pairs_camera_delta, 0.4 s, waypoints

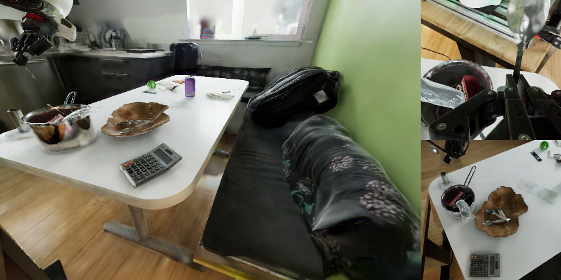R -583 -244 519, -9 94 -34, -99 -5 12, 9. Camera 314, 3 -86 -50

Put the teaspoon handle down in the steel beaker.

position x=-74 y=+39 z=+13 rotation rx=-9.7 ry=-2.6 rz=+2.6 grip=-9
